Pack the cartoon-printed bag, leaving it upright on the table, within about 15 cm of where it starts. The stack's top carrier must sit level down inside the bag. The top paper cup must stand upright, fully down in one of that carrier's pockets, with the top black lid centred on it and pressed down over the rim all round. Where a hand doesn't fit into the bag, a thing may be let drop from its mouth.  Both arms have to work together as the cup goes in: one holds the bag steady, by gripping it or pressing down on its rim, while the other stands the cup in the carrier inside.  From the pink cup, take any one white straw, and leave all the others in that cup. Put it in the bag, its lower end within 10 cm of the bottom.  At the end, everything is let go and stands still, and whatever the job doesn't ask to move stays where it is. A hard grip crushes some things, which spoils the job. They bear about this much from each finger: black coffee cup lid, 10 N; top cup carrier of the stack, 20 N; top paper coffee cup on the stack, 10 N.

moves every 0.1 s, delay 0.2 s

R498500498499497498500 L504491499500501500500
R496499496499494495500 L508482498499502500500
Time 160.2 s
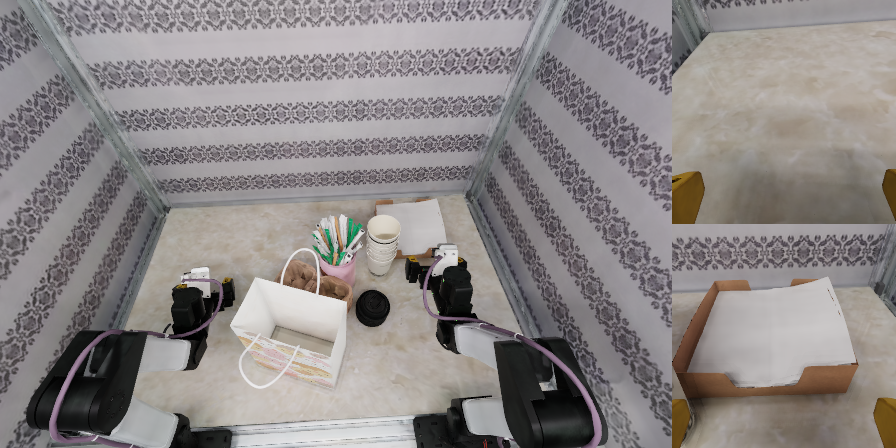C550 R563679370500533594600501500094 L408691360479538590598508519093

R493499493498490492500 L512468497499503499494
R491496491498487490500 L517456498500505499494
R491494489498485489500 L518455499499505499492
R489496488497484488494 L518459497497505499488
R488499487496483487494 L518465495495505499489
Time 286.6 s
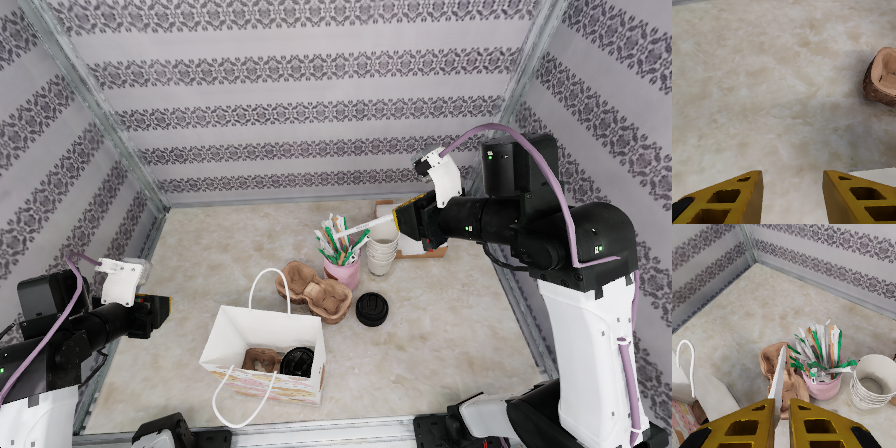C550 R521593333434554552570519569005 L411638321509571570599498489030

R488510470501491494500
R484510465502489493500
R490510477502494494500
R491511479502495493500
R488511479502495493500
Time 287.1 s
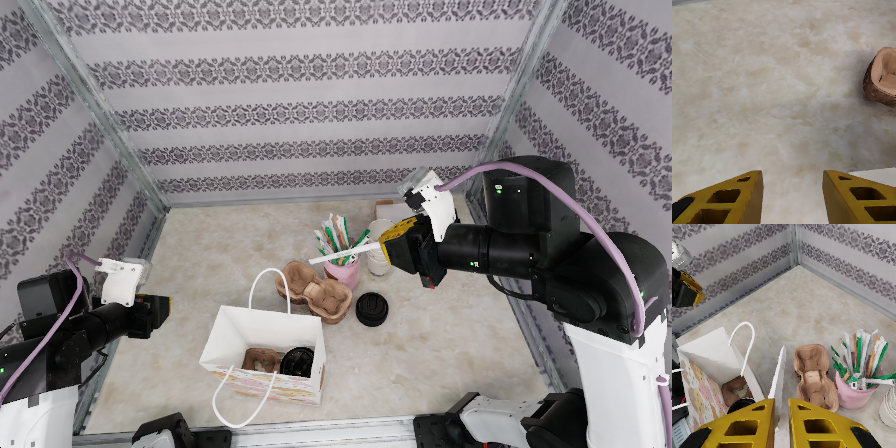C550 R514590316424550542555515582005 L411638321509571570599498489030

R483509475503493493500
R479508476503494493500
R476507479503496493500
R480507488503499494500
R474509497502500493500
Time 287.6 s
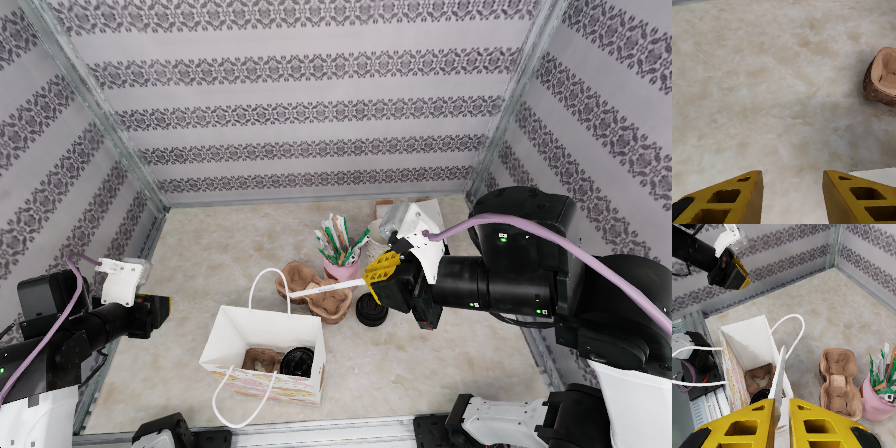C550 R507589301419550531540508591005 L411638321509571570599498489030

R466514503502501492500
R467513503501500492500
R462517508500500491500
R461516512500501492500
R463515509500500492500
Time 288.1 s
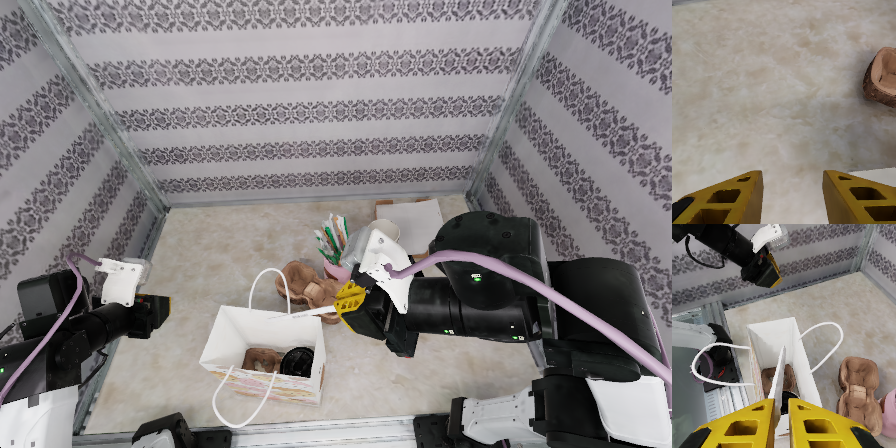C550 R497590294418552524531505595005 L411638321509571570599498489030

R475513507500501494500
R478513507500501493500
R481515506500501493500
R479516506500501493500
R481521506500501491500
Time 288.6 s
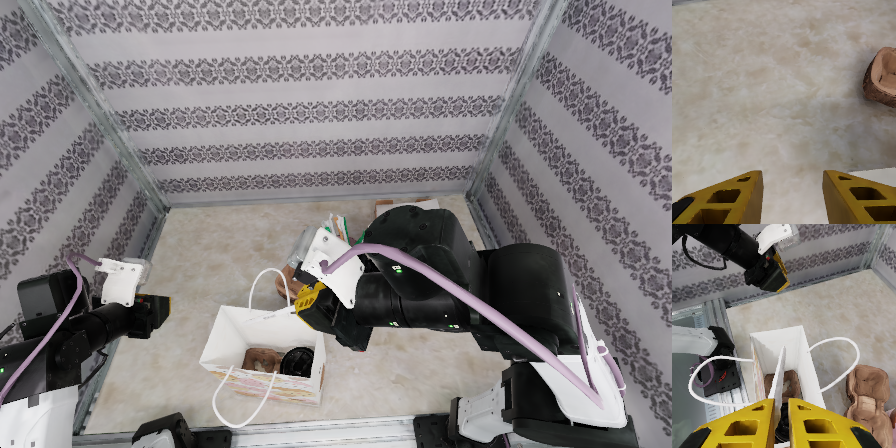C550 R486591295419555522528504596005 L411638321509571570599498489030

R483519506500501491500
R486517506500501492500
R488518505500501492500
R489521504500501491500
R488521504500500491500
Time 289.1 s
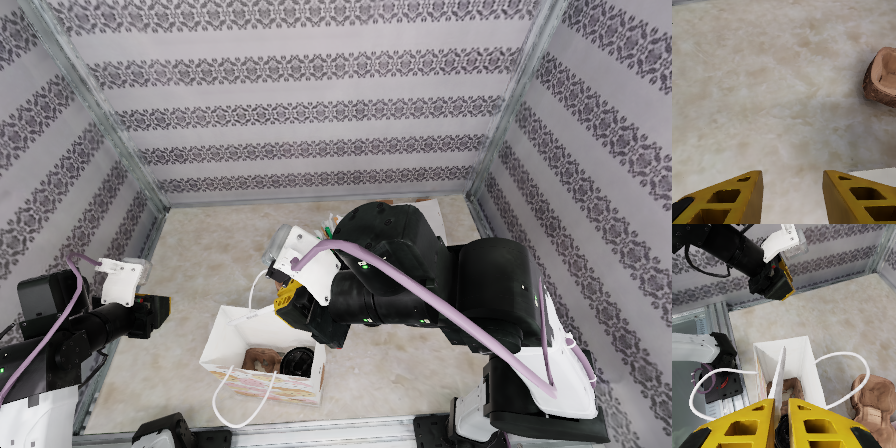C550 R480591295419556520527504596005 L411638321509571570599498489030

R489520504500501491500
R491519504500501491500
R494519503500501491500
R496519503500501492500
R497519503500501492500
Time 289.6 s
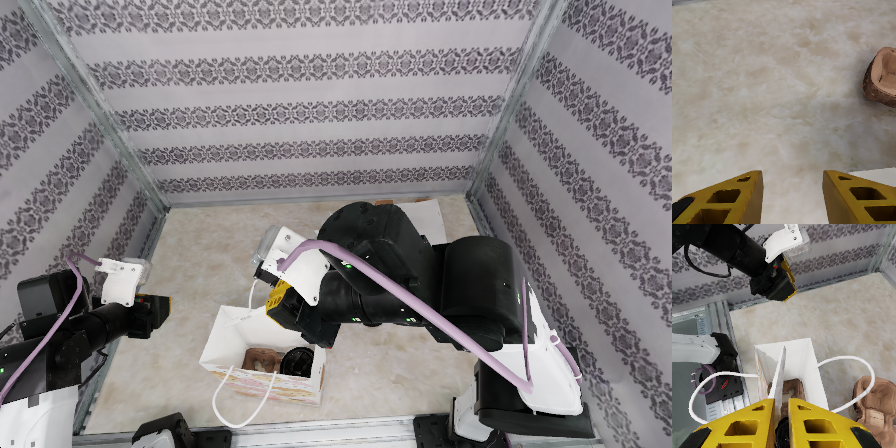C550 R477592295420556519526504596005 L411638321509571570599498489030

R496519504500501492500
R497517504500501493500
R496515504500501493500
R497512503500501495500
R498506502
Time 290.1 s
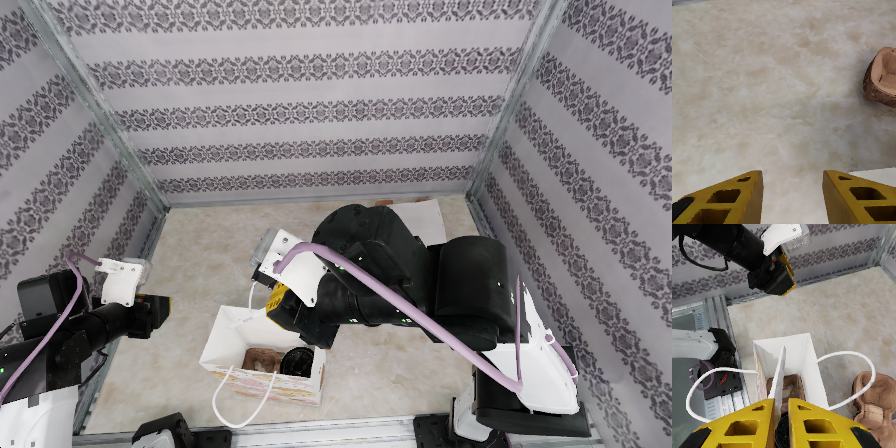C550 R477594296422559520527504596005 L411638321509571570599498489030

R502498500
R503495499
R502496499
R502495499
R502495499
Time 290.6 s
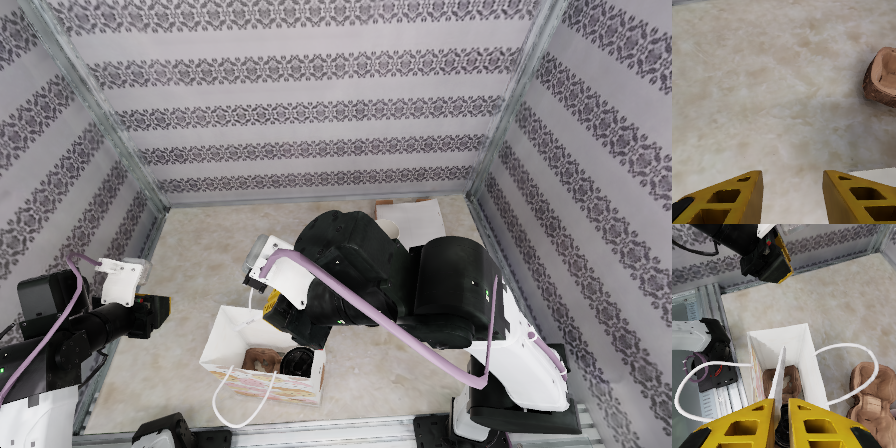C550 R476598296425563520528503596005 L411638321509571570599498489030

R503495499
R502495499
R502495499
R501495499
R500496500
R499497500
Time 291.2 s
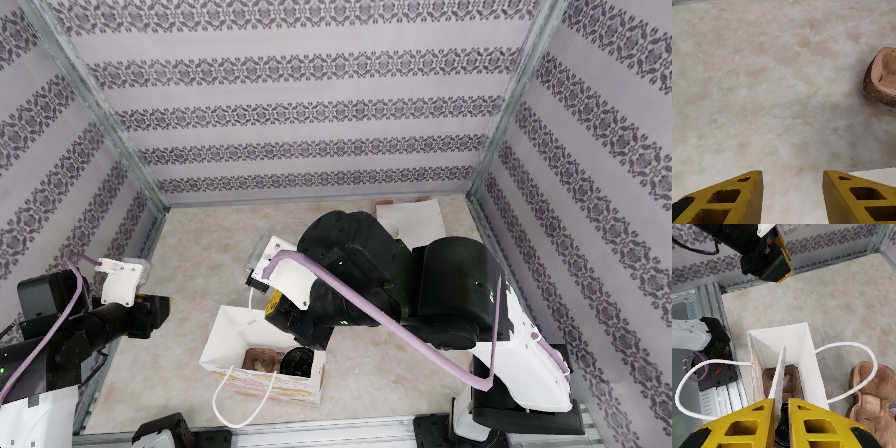C550 R477598296425563520528503596005 L411638321509571570599498489030

R499497500
R496504501500499499500
R493512503499498497500
R488525506498496493500
R483537509496495489500
R484534508496495490500
R480538509495495490500
R475547509494495487500
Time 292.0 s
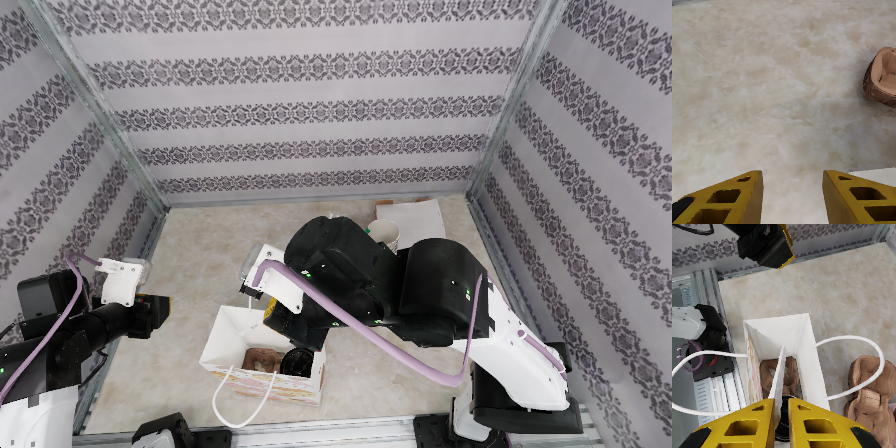C550 R475603297429568519526500597005 L411638321509571570599498489030

R474546508494496487500
R472549509494497487500
R474551508493498486500
R477545506494499488500
R476548506494499487500
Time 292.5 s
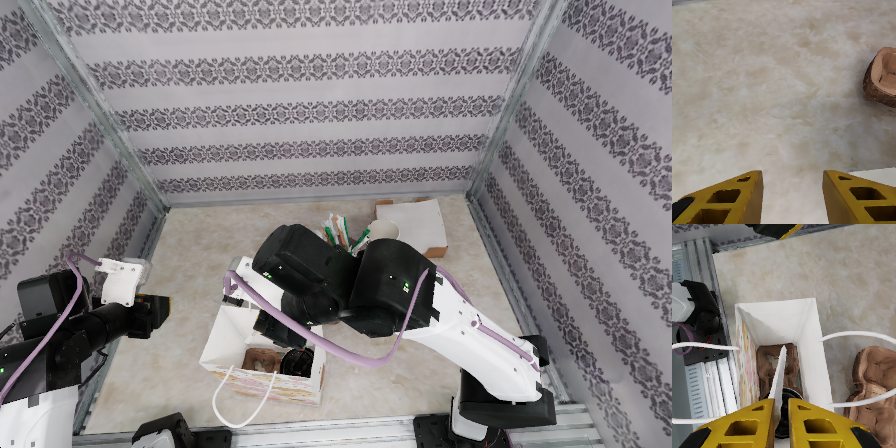C550 R469615299437576515523500597005 L411638321509571570599498489030

R476551506494499487500
R480546506494500488500
R479551506494500487500
R479554506494500486500
R482547504495500488500
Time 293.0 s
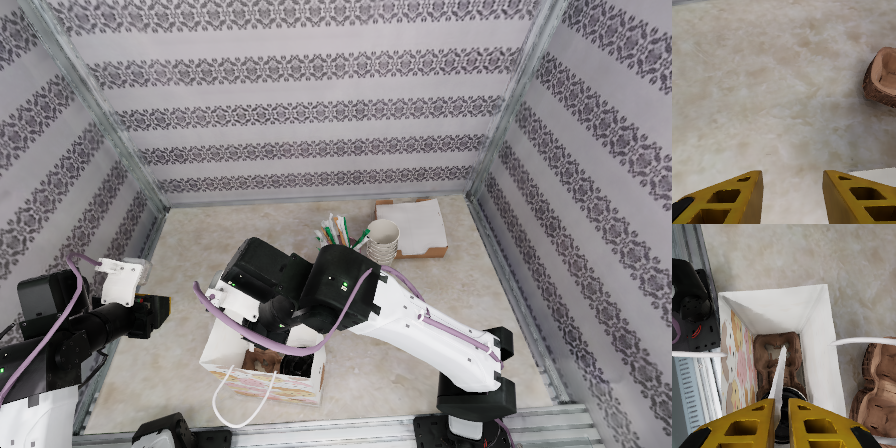C550 R463627301447584512522500597005 L411638321509571570599498489030

R483549503494500487500
R484546502495500488500
R485544502495500488500
R487540502496500489500
R489533502496500491500
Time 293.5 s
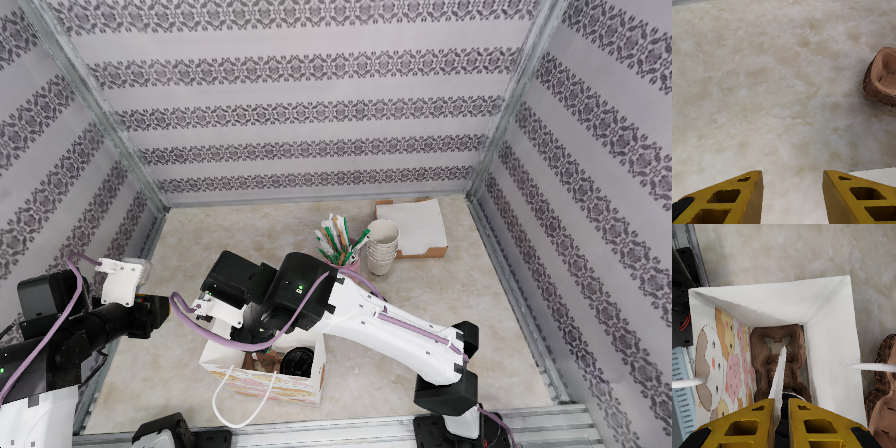C550 R457640303456589509522501598005 L411638321509571570599498489030

R492527502497500492500
R494523501497501493500
R496524500497501493500
R498525500497501492500
R497526500497501492500
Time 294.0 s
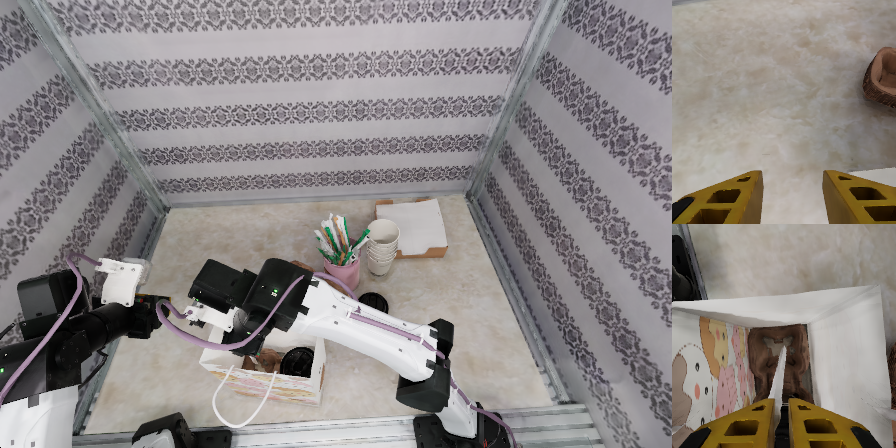C550 R453647303460591507522502598005 L411638321509571570599498489030

R496529501497501491500
R496528501497501491500
R498523501497501492500
R501519500497501493500
R503517499497501493500
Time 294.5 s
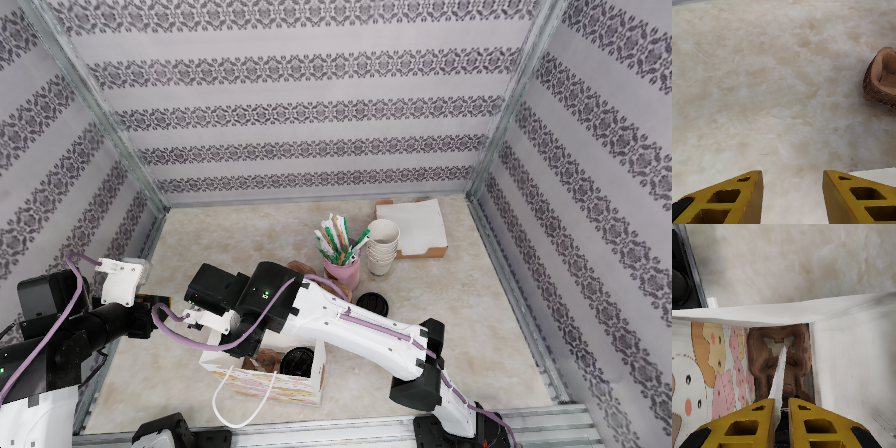C550 R451650304463592506522502598005 L411638321509571570599498489030

R504517499497501493500
R504517499497501493500
R504517499497501493500
R504516499497501494500
R504512499498501495500
R504507499499501497500
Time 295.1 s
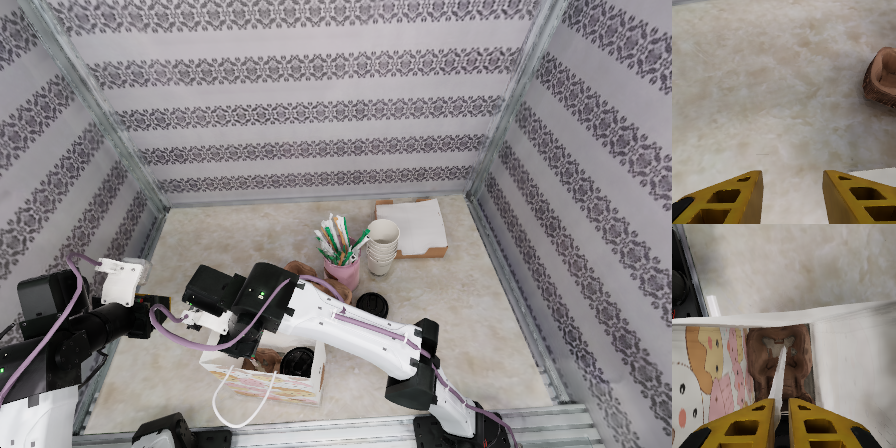C550 R451652304464593506522502598005 L411638321509571570599498489030

R503504499
R502503499
R502503500
R501503500
R501503500
R501502500
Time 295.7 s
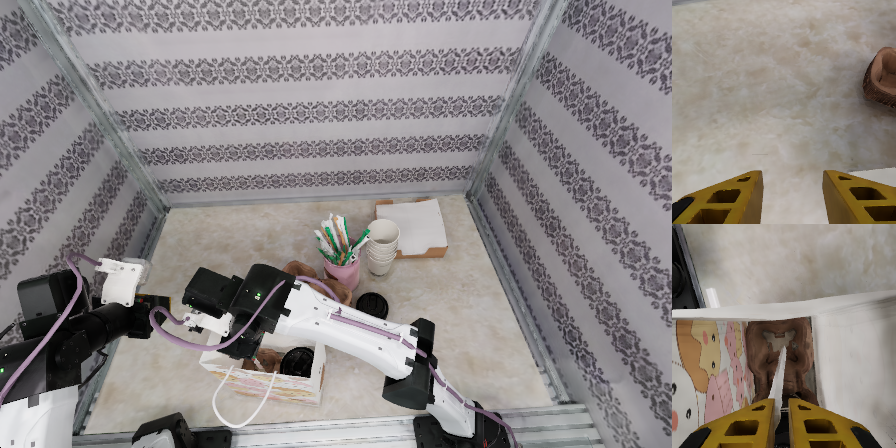C550 R451654303467594505522502598005 L411638321509571570599498489030

hold
hold
R499498500
R499498500
R499498500500500501514
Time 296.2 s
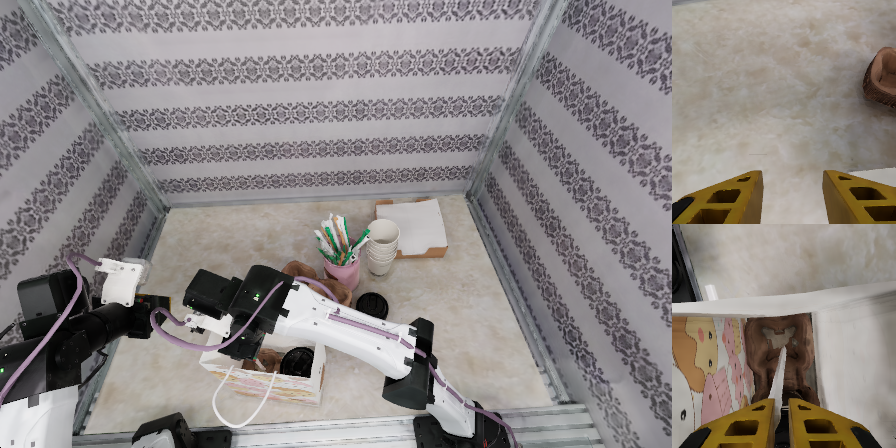C550 R452655303469595505523502597005 L411638321509571570599498489030

R499497500
R499498500500499501496
R499498500500499501494
R499498500
R499498500
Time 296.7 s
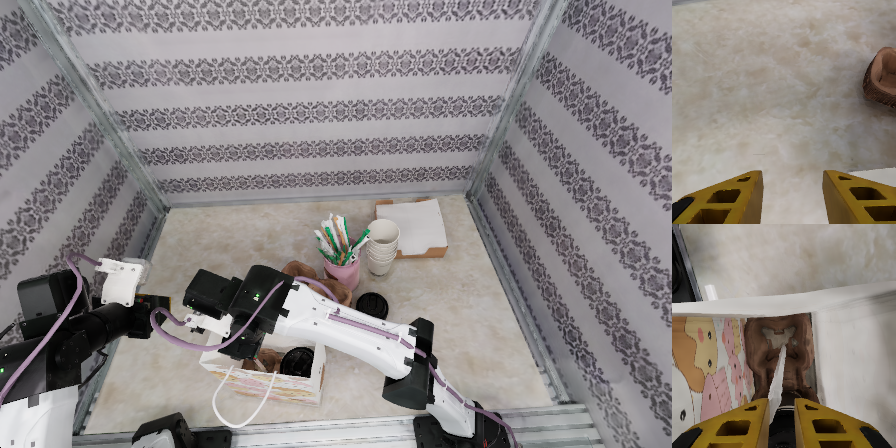C550 R452655303469595505523502597011 L411638321509571570599498489030

R499498500
R499498500
R499498500
R499498500
R499498500
R499498500
R499498500
R499498500
R501495500501500501513
R503492500501500502512
R512479498502500505507
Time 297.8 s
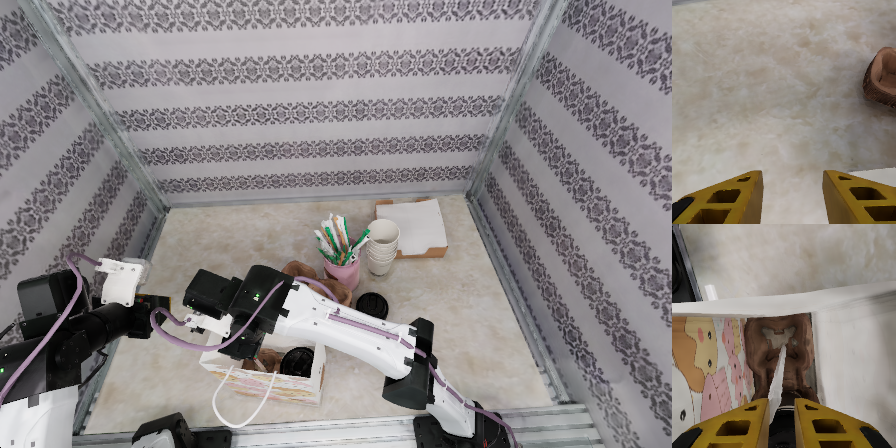C550 R452655303469595505523502597014 L411638321509571570599498489030

R521466496503500508500
R529453495504500510500
R530443496505500514500
R529444496505500514500
R530452496504500512500
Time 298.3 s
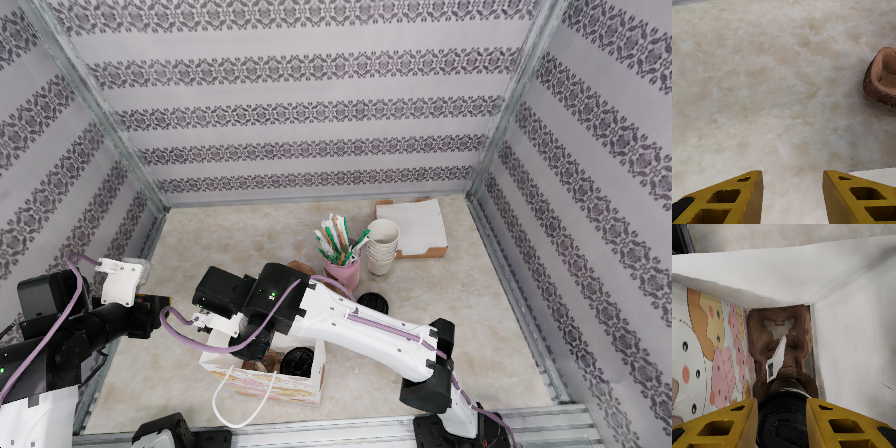C550 R457648302465593506522502598023 L411638321509571570599498489030

R520470500503501507500
R512487501501500503500
R506498501
R504501501
R504501501
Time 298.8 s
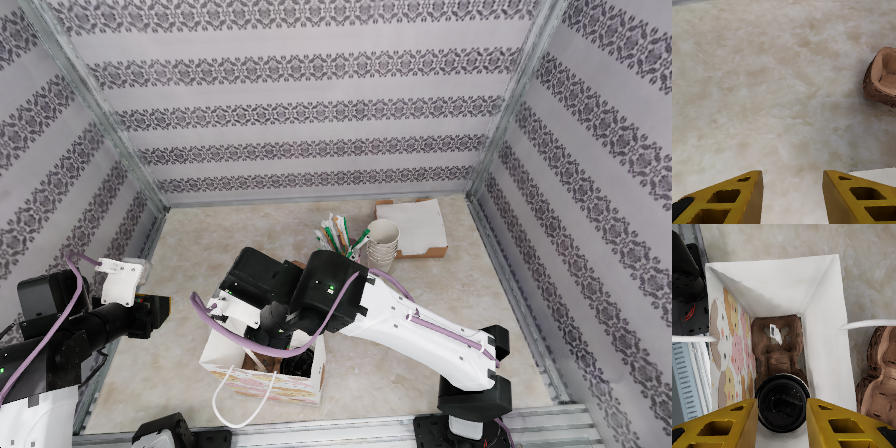C550 R465633301453588510521500598023 L411638321509571570599498489030

R504500501
R504501501
R504500500
R503500498
R502497498
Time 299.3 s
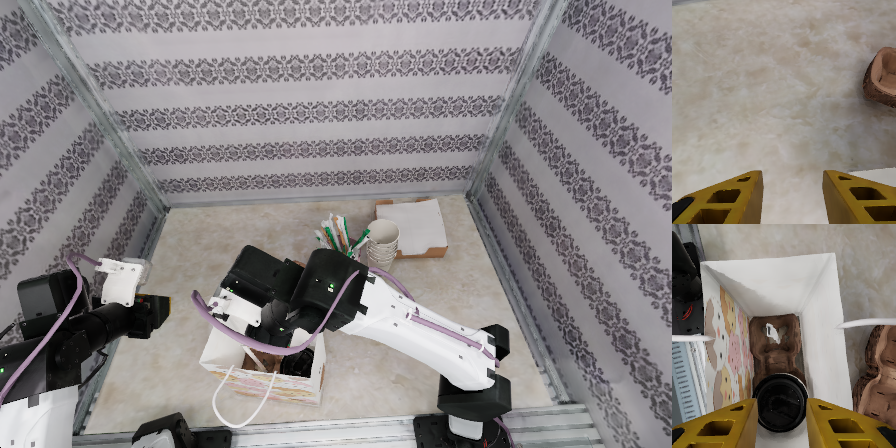C550 R465633302453588511522500598023 L411638321509571570599498489030

R502497498
R502497498
R502497499
R501498499
hold
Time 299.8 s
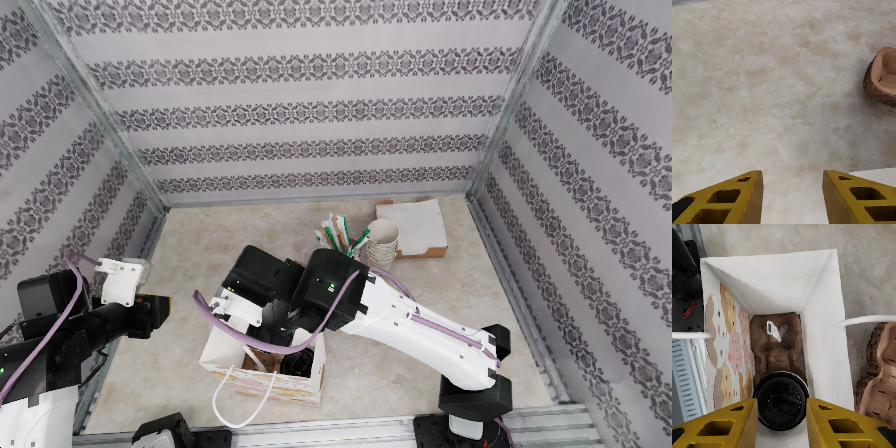C550 R466633301453588510522500598023 L411638321509571570599498489030

hold
hold
hold
hold
hold
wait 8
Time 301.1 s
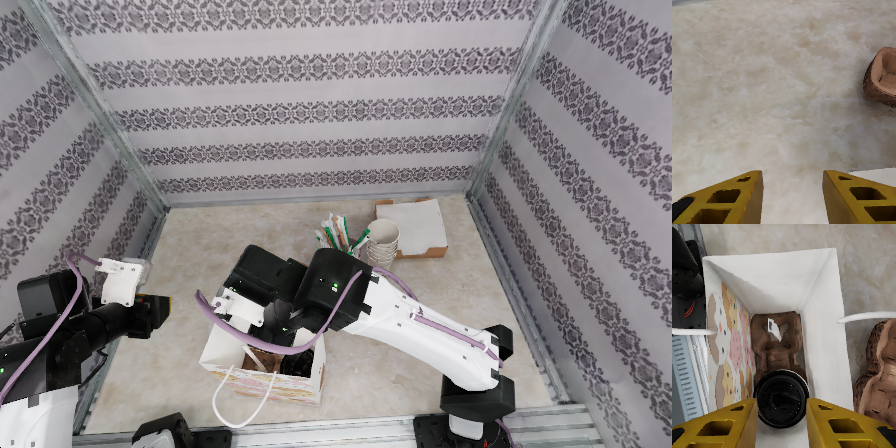C550 R466633301453588510522500598023 L411638321509571570599498489030

R499502501
R499502501
R499502500
R499502500
R499502501
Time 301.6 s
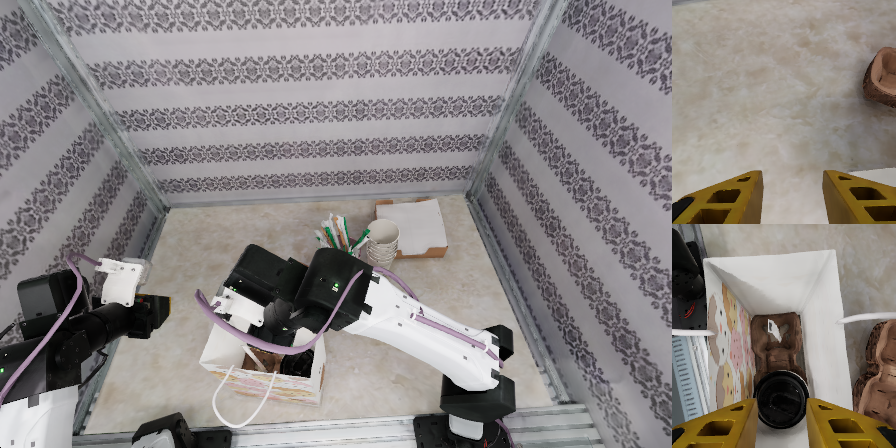C550 R466632301453588510522500598023 L411638321509571570599498489030

R500502501
R499502500
R499502500
R499502500
R500502501
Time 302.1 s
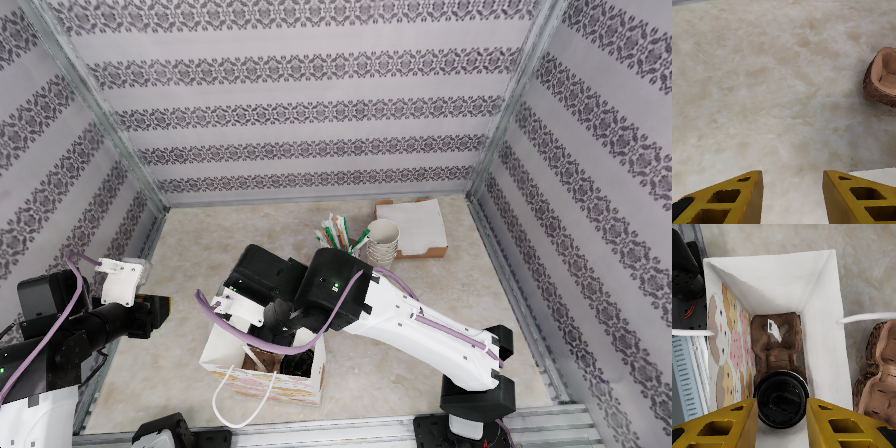C550 R466632301453588510522500598023 L411638321509571570599498489030

R500502501
R500502500
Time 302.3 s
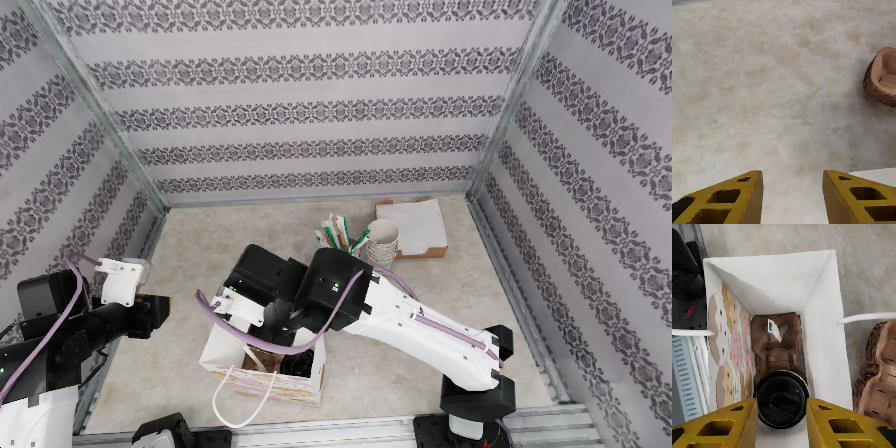C550 R466632301453588510522500598023 L411638321509571570599498489030

done
